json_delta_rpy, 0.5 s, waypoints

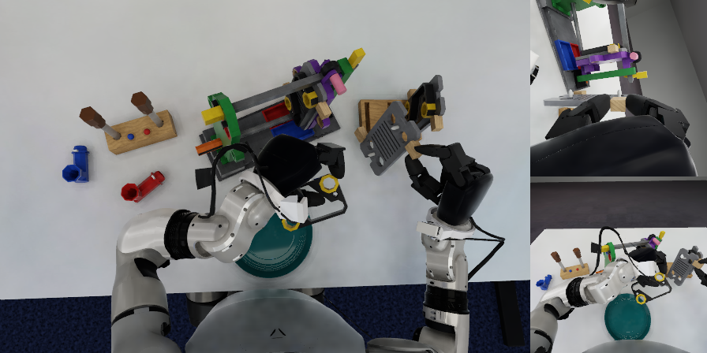R 292 -237 182, 78 59 -22, 37 -15 92, 17, tips -12 69 124, -12 95 121, -48 41 56. L 241 -90 184, -22 -66 -72, 75 -59 31, 33, tips 9 56 124, 11 98 131, 47 35 55. Camera 155 15 692, 20 -1 -98, -3 -100 1

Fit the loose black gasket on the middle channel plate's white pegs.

{"right": {"position": {"x": -28.0, "y": 18.8, "z": 4.9}, "rotation": {"roll": 15.7, "pitch": 2.4, "yaw": 3.8}, "grip": 0.00, "thumb": {"thumb_x": 0.0, "thumb_y": -0.1, "thumb_z": 0.0}, "index": {"index_x": -0.1, "index_y": 0.2, "index_z": 0.1}}, "left": {"position": {"x": 27.6, "y": -5.1, "z": 39.0}, "rotation": {"roll": -5.1, "pitch": -5.6, "yaw": 6.0}, "grip": 0.18, "index": {"index_x": 0.1, "index_y": 0.2, "index_z": 0.0}}}
